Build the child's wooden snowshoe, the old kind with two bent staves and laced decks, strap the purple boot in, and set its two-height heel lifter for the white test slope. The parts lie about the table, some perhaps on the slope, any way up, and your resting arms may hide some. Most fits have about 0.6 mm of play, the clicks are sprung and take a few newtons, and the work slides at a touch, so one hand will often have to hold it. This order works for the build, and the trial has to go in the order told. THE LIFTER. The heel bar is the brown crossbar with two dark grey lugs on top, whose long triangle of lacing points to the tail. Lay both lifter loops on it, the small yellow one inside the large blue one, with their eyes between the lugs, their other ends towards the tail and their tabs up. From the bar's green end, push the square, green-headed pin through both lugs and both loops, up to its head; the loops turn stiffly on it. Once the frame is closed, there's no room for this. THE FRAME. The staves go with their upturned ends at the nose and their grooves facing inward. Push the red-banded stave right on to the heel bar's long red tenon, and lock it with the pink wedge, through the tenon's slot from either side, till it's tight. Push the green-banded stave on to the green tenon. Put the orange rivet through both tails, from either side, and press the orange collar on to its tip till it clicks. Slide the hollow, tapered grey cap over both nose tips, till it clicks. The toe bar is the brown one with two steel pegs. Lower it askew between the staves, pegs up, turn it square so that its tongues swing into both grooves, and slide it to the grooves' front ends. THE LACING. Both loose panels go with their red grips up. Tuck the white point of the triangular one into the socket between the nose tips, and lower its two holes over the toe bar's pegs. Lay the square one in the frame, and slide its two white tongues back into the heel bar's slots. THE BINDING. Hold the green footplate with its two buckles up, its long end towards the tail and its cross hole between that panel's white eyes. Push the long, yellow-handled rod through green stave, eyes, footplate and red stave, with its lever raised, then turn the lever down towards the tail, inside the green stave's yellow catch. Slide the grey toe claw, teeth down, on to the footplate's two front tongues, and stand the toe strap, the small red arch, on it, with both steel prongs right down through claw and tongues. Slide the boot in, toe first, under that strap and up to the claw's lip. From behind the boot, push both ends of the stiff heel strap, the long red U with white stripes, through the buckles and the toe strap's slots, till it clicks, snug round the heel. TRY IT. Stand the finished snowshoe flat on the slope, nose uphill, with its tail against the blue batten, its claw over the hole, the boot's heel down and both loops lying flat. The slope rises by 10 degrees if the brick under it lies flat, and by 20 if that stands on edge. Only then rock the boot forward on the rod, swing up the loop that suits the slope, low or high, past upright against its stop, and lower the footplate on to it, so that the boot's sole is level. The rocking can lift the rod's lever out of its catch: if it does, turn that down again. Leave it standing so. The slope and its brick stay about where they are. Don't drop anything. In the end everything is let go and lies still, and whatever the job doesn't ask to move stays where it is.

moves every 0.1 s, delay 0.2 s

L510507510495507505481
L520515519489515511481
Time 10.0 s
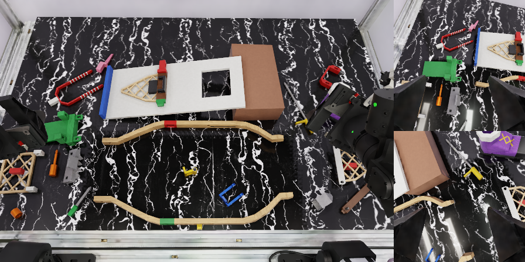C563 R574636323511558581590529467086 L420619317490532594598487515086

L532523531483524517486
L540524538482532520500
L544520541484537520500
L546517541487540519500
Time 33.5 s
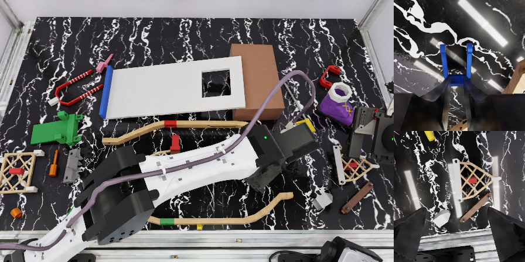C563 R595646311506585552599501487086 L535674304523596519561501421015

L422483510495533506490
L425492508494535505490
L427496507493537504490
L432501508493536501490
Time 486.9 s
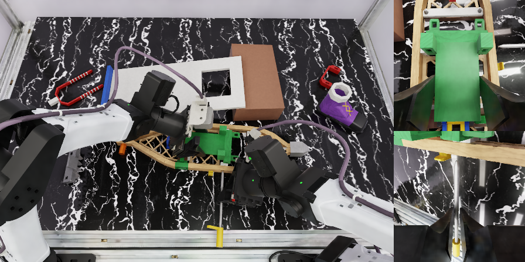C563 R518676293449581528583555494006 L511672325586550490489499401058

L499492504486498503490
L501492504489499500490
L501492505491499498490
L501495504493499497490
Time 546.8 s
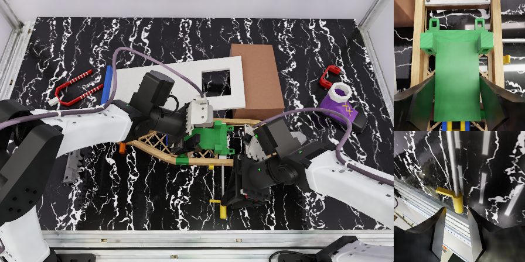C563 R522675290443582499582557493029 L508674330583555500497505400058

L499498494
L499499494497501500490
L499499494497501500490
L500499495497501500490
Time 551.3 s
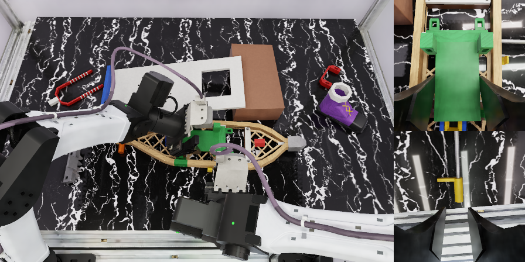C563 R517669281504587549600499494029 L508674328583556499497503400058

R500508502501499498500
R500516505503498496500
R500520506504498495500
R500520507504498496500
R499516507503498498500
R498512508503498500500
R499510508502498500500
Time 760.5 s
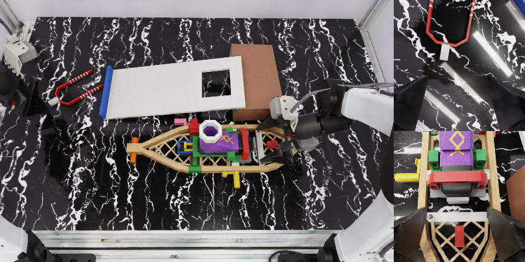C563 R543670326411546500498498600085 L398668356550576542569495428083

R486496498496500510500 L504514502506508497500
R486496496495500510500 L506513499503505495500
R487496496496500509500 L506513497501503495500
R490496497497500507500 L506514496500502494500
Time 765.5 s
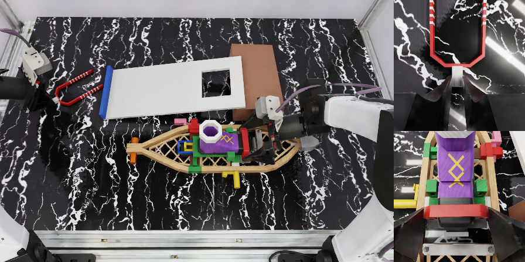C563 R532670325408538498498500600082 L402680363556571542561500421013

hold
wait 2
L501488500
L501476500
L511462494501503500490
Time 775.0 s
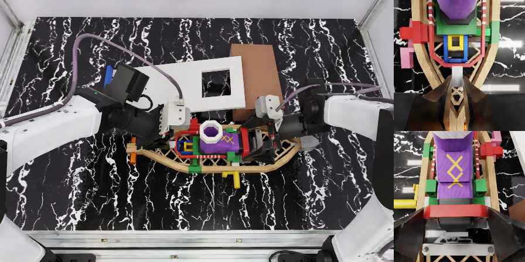C563 R532670326408538498498501600082 L488670325570571499500499400013

L509500500
L506499500
L504499500
L502499499
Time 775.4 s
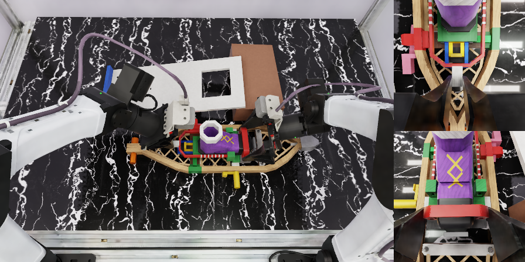C563 R532670326408538498498501600082 L491670325570571500500499400013

hold
hold
R500500499 L505498500
R499499499 L509496500501501498490
L512496500
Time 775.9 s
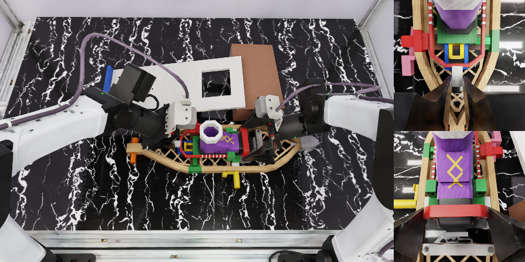C563 R532670326408538498498501600082 L491670325570571500501499400013

L515497500501502498490
L517497500501502497490
L518497500501502497490
L516498500
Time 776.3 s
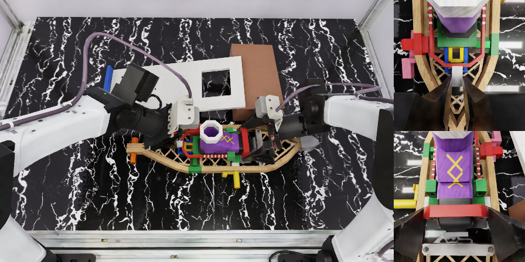C563 R532670326407538498498501600082 L493670325570572500501499400013

L516498500
L517498500
L517498500
L517498500
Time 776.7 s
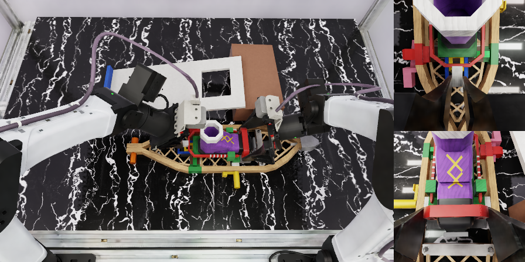C563 R532670326407538498498501600082 L497670325570571500500499400013

L516498500
L516498500
L516498499
R498498499501499501490 L517495499501502497490
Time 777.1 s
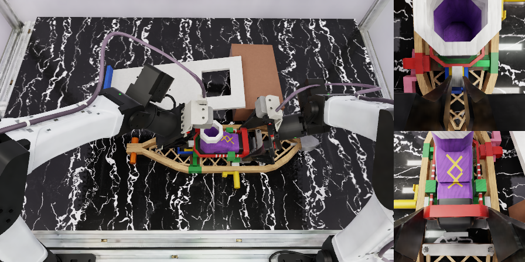C563 R532670326407538498498501600082 L500670325570571499500499400013

R496497498500498502490 L517493499502503495490
R494497497500498502490 L517490499503504494490
R492496497500497503490 L519488499503505492490
R492496497500497503490 L519488499503505492490
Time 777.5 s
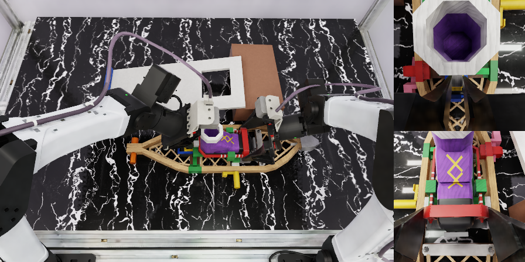C563 R532670326407538498498501600082 L503670325570571499500499400013

R493496497500497503490 L518488499503505492490
R494496498500498503490 L514490499503504494490
R496497498500498502490 L511493500502503495490
R497498499 L508494500502502496490
R498498499500499501490 L506496500501501497490
R499499500 L503497500501501498490
R500499500 L501499500500500499490
R501500501500500500490 L498501500500500500490
L498501500
hold
hold
L498501500
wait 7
R500500500 L499501499499500500515
R501500500 L500501500499500500515
L500501499499500500514
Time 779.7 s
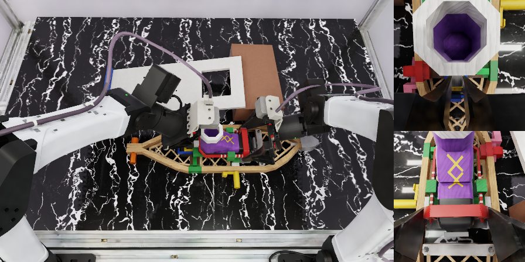C563 R532670325407538498498501600082 L503670325570571499500499400014

hold
L493493499
L485486499
L478476500498498502500
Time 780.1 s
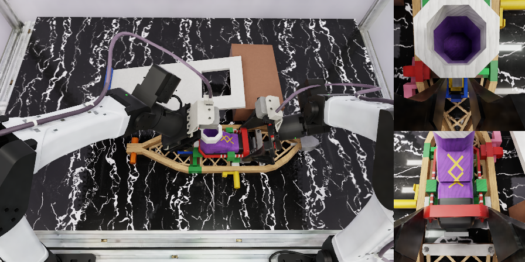C563 R532670325407538498498500600082 L503670325570571499500499400027

L473466502497496503500
R499501493497500499490 L487460509491487507500
R499502485495500499490 L502460518486478512500
R499503477493500500490 L512466523482468517500
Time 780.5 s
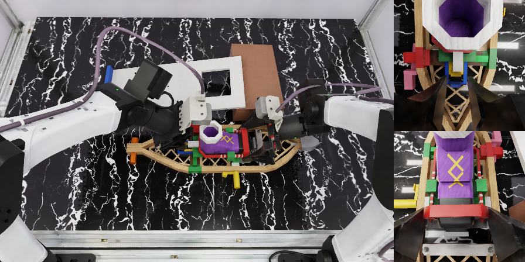C563 R532670325407538498498500600082 L497665326568573499504495400027

R499503469492500500490 L511482521476460522500
R500504463492500500490 L505500509473455524500
R500504460493500499490 L500505505474451525500
R499504463494500499490 L492510500478449524500
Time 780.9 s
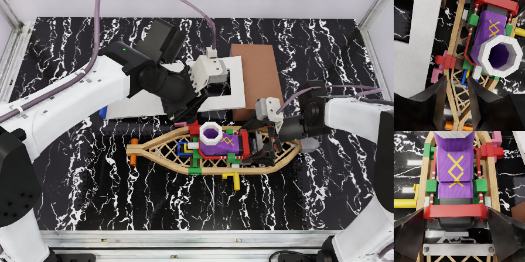C563 R532670322407538497497501600082 L505653338560580508534485407027

R499504466494500499490 L489512499482448524500
R499503474496500499490 L483523493486447523500
R499502481498500499490 L480530490489446522500
R499502488500500499490 L476537487494446521500
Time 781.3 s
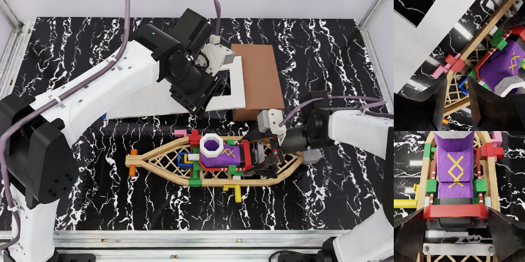C563 R532670316407538497497502600082 L505656339538591514573479435027

R499501493501500499490 L475542485498446519500
R499501494 L477539488502453517500
R499501494 L482528495507460513500
R499502494 L491509504509473507500
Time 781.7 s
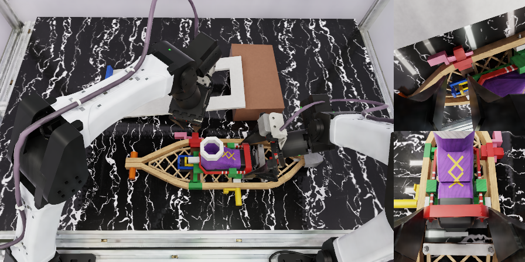C563 R532670315407538497498501600082 L499670332512598516597492477027

R499501494 L495500508509482504500
R499501494 L496493508508489503500
R499502495 L496492506506494503500
R499502497 L495492504505496503500
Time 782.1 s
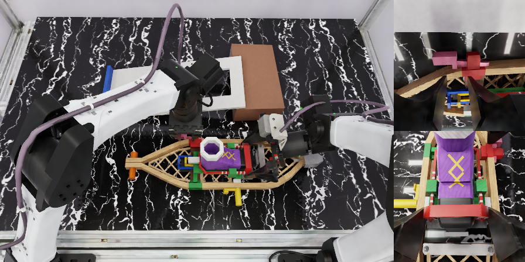C563 R532670314408538498498500600082 L498674333504598521600497496027

R500501498 L495492502504497503500
R500501498 L496492502504498503500
R500501498 L497492500503499502500
R500501498 L498493499
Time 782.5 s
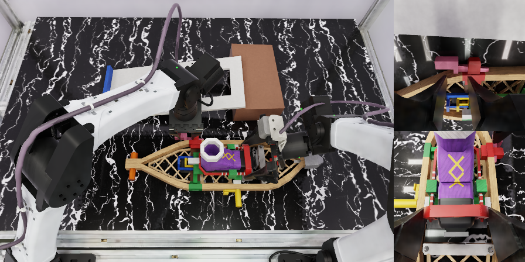C563 R532670314408538498498500600082 L497674334502597524600498500027

R500501498 L498494499
R500501498 L498498499
R500501498 L498501498
R500501498 L498503498
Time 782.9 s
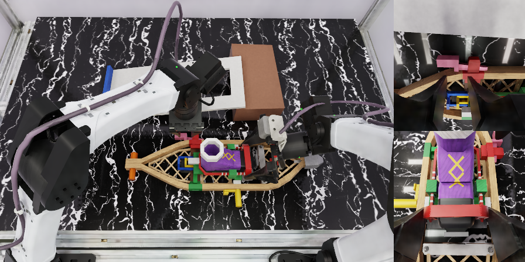C563 R532670314408538498498500600082 L497672334501596527600499500027

R500501498 L499503499
R500501498 L500502500
R500501498 L500502500
R500501498 L500502500
L500502500
L500502500
L500502500
L500502500
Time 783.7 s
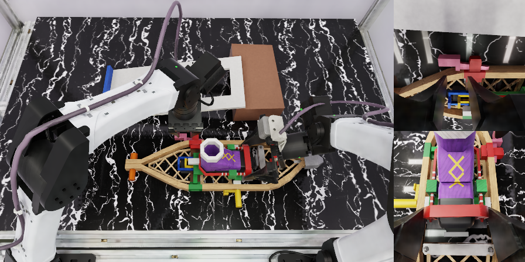C563 R532670313408538498498500600082 L497672334500596526600500500027

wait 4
L500502500499500500540
L501502500500500500540
L501504500500500500540
L501505501500500500520
L500507502500500500515
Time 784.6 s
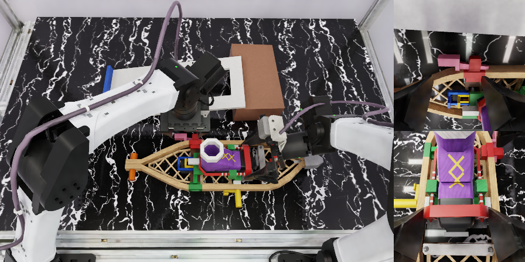C563 R532670313408538498498500600082 L497672333501597526600499500071

L501509503500500500505
L502512504
L503515505
L503518506
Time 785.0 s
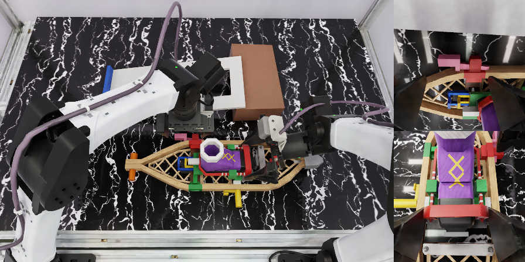C563 R532670313408538498498500600082 L497672334501596526600499500085

L502519506
L502516505
L502514505
L502513506
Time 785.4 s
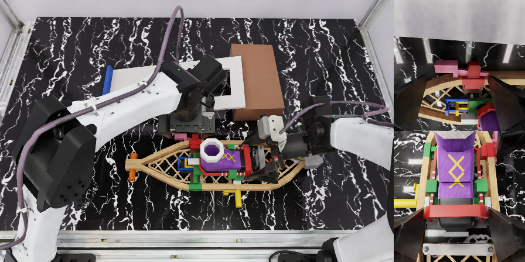C563 R532670313408538498498500600082 L498676334501597526600499500085

L501513506
L501514506
L501514506
L500512505
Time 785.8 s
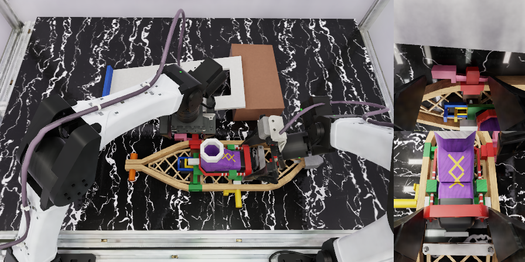C563 R532670313408538498498500600082 L498678335501597526600499499085

L499509504
L499507504
L498507504
L498507504
